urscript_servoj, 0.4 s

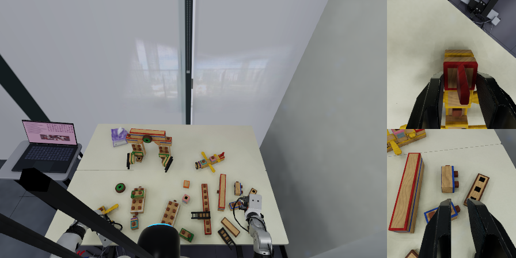R joints 10 -62 -46 -18 77 62 -8, 271 -349 150, 83 -12 -55, -15 -99 -1, 16. L joints -72 100 -87 3 18 -48 -50, 194 293 37, -1 0 -100, -58 82 0, 31. Camera -62 -68 1000, 68 -4 -73, -3 -100 2
servoj([0.1765, -1.0845, -0.7965, -0.3161, 1.3474, 1.0746, -0.1426]) # right
rq_move(206) # right
servoj([-1.2515, 1.7489, -1.5116, 0.0467, 0.3222, -0.8355, -0.8719]) # left
rq_move(158) # left

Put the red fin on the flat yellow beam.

rq_move(207) # right
servoj([-1.2344, 1.7430, -1.5186, 0.0486, 0.3504, -0.8352, -0.8333]) # left
rq_move(255) # left
